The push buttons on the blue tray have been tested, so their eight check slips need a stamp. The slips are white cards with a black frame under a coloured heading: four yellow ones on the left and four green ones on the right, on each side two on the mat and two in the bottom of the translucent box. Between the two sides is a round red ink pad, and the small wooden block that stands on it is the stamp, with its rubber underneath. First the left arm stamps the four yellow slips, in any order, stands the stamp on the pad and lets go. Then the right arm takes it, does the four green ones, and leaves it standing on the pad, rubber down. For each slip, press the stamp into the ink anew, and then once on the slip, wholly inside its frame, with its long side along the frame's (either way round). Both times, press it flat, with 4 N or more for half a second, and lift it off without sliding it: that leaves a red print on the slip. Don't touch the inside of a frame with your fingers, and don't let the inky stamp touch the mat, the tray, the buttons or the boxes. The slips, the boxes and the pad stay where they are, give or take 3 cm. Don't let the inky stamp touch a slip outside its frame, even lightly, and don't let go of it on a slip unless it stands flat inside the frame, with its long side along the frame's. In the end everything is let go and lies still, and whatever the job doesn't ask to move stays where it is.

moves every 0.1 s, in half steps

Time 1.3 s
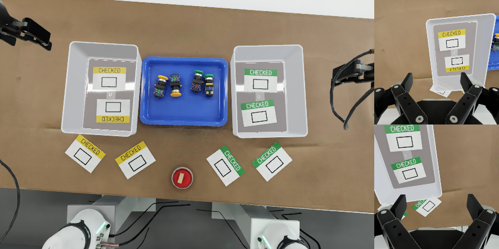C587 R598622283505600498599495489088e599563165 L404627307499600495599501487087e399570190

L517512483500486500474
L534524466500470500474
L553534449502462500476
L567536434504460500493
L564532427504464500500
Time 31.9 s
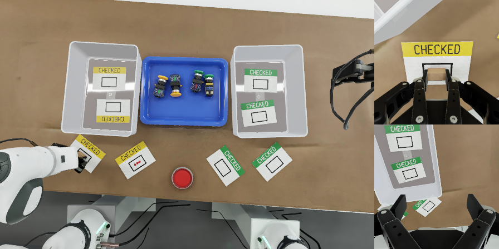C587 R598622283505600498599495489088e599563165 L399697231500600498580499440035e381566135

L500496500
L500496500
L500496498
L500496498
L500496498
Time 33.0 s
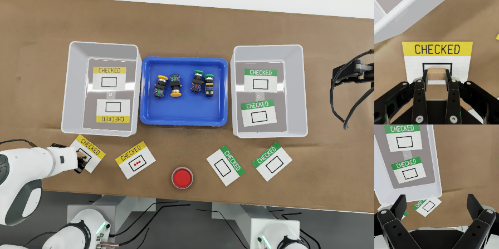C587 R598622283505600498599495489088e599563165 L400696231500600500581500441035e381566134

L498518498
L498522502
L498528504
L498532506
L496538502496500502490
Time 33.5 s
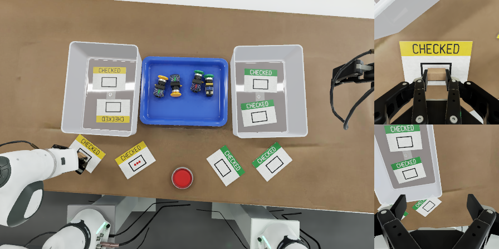C587 R598622283505600498599495489088e599563165 L400698231501600500581500441035e380566133

L496544498494500502490
L496544494494500502490
L496544492494500502490
L496544492494500502490
L496544492494500502490
L496544492492500502490
L496544492492500502490
L496544492492500502490
L496544492492500502490
L496494492496500502490
L496446492
L523436487498498502490
L554430489500494502490e473528439
L577440488502492500490
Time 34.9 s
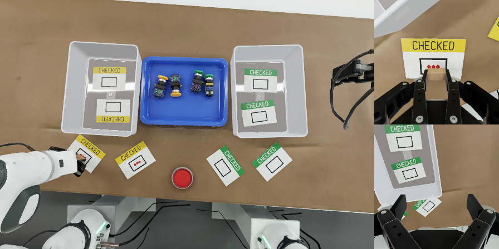C587 R598622283505600498599495489088e599563165 L402691229498600500582502442035e379569127

L597458485500492498490
L609472480496490496490
L615482478494490494490
L587488482494494494490
L587488483492494496490
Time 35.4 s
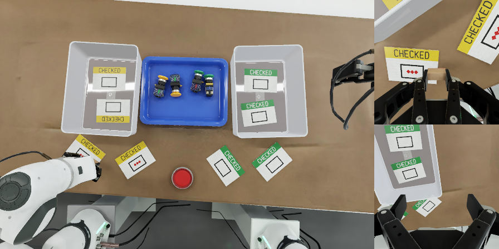C587 R598622283505600498599495489088e599563165 L417687226498600503585503447035e375570125

L593488483492492494490
L607488482492490494490
L589490487492492496490
L593494487492494496490
L599496487490492497490
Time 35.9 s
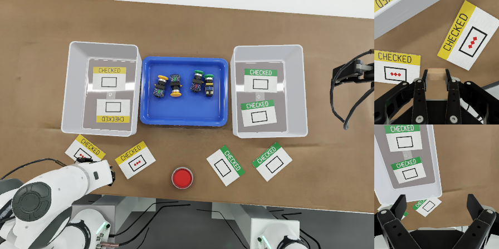C587 R598622283505600498599495489088e599563165 L429685223499600504587503451035e375570127

L615498486490490497490
L596500491490494499490
L602504491490494499490
L610506488490492497490
L623506486490492497490
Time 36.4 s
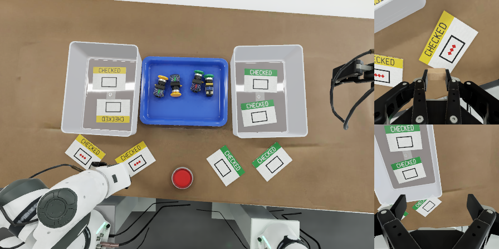C587 R598622283505600498599495489088e599563165 L442684221499600504590503456035e378567132

L604506489490494497490
L607508486490494497490
L613510484490492497490
L627510479490492497490
L607512482490494497490
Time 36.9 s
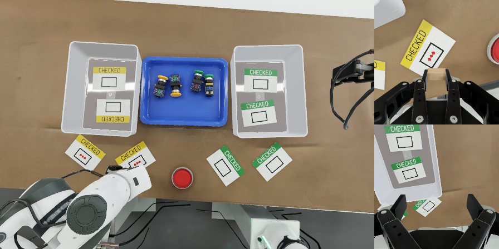C587 R598622283505600498599495489088e599563165 L456683219498600504592503461035e384565138

L611514480488494497490
L617518480488492495490
L629518475488492495490
L609518476490494497490
L613520474488494497490
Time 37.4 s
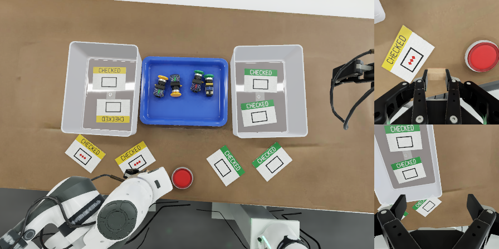C587 R598622283505600498599495489088e599563165 L470683218498600505594503465035e391563145

L619522472488492497490
L631524469488492495490
L611524472488494495490
L607530470488498497490
L599534473488498497490
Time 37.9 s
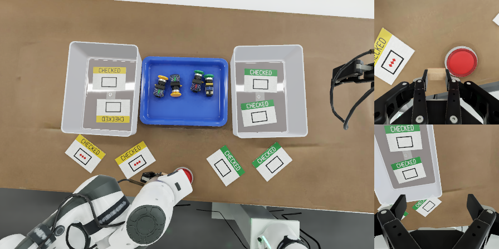C587 R598622283505600498599495489088e599563165 L483684216499600505595503469035e398562151

L597534473488500497490
L591534473488500497490
L583532474488502499490
L569530476490502499490
L557534479490502499490
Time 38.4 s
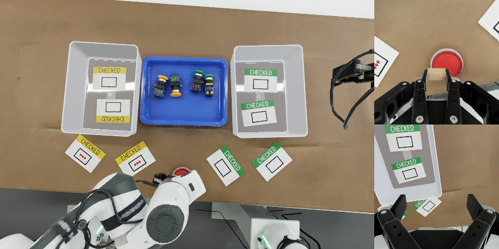C587 R598622283505600498599495489088e599563165 L491686214499600503595502470035e404562156

L547536482492502498490
L541540482492502498490
L539542482492502498490
L537542482492502498490
L535542482492502498490
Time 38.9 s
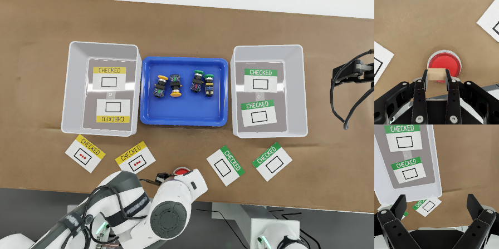C587 R598622283505600498599495489088e599563165 L493689214500600502595501470035e406562158

L533536482494502500490
L533532482494502500490
L531528482494502500490
L531524482494504500490
L531524482494504500490
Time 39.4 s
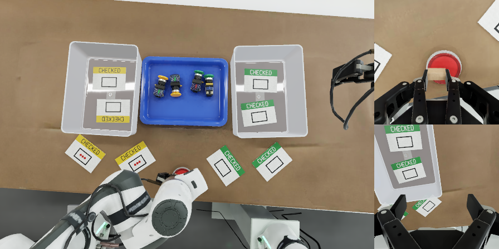C587 R598622283505600498599495489088e599563165 L493690214500600502595501470035e407562159

L531524482494504500490
L529522484494502500490
L524518491
L514512495
L506506500
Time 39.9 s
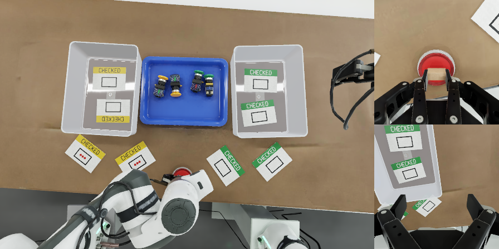C587 R598622283505600498599495489088e599563165 L497693212499600499595501469035e411563162

hold
L496496498
L494494498
L494494498
L494494498
L494494498
L494494498
L494494498
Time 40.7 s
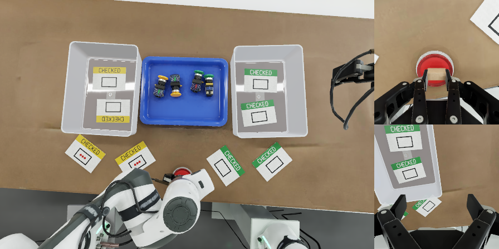C587 R598622283505600498599495489088e599563165 L498693212499600499595500469035e411563163

L494496498
L494498496
L494500494
L494502494
L494502496
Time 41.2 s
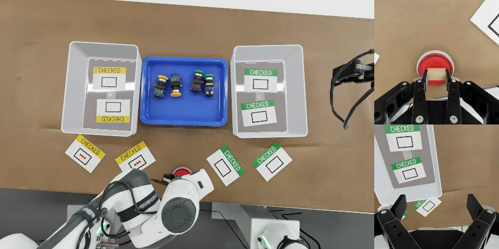C587 R598622283505600498599495489088e599563165 L497693212500600499595500470035e411563162

L496502498
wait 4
L500506500
L500512500
L500518500
L502524502
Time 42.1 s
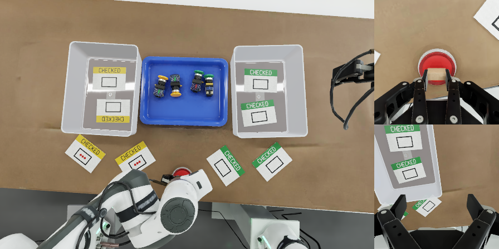C587 R598622283505600498599495489088e599563165 L496694211499600499595501470035e410563162

L506528502
L508534504
L506540504500502500490
L506546502498502502490
L502544502
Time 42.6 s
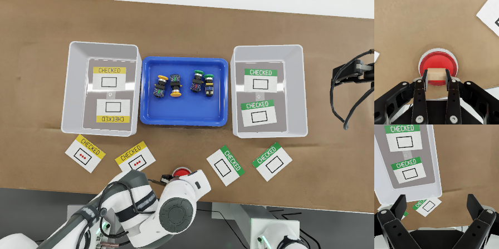C587 R598622283505600498599495489088e599563165 L495695211499600499595500470035e410563162

L500544500
L500544500
L500544500
L500544500
L500544500
L500544500
L500544500
L500496500500502500490
L500446500
L481416521500498498490
L460390542500494498490
L445394561502494498490
L439414567502494500490
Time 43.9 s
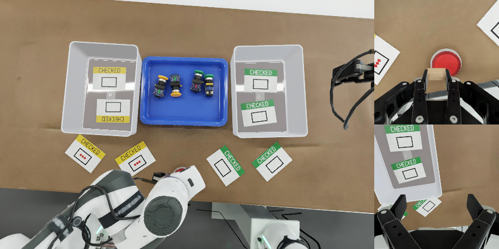C587 R598622283505600498599495489088e599563165 L490681216500600500596499473035e402562156

L441434565500494500490
L443452563498494502490
L445460563498494502490
L445460567498494502490
L444460571498494502490
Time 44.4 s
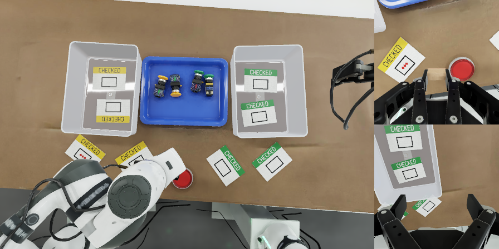C587 R598622283505600498599495489088e599563165 L478672227501600499598499478035e396562151

L442458573500494502490
L440460575500494502490
L438464575500494504490
L434466577502494504490
L432468580502494506490
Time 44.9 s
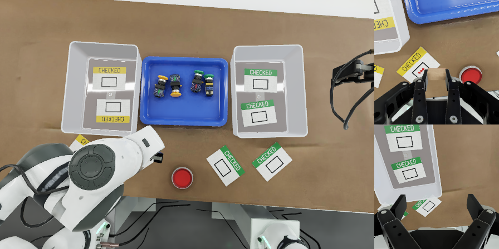C587 R598622283505600498599495489088e599563165 L467666239503600498599496484035e394562151

L430472582502496508490
L426476584502496508490
L424480588503496510490
L423488590503496510490
L423494592503496512490
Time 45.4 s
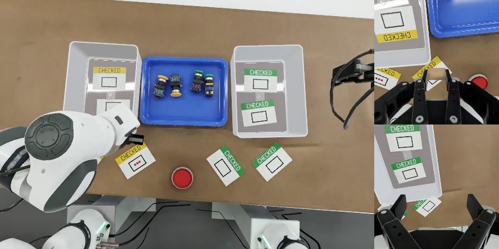C587 R598622283505600498599495489088e599563165 L454662251505600499599495490035e393562152

L425502596503496512490
L425512596501496512490
L425522598501494512490
L425528600501494512490
L429542598501496512490
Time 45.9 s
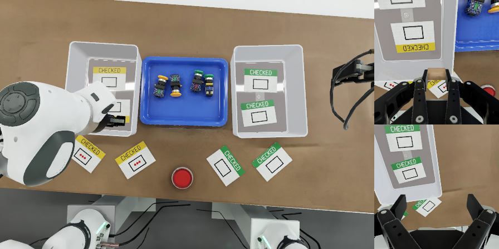C587 R598622283505600498599495489088e599563165 L441663263506600498600494495035e394562157

L433554598503496512490
L435562595503496512490
L444576587503496512490
L452586579503496512490
L458592570503496512490
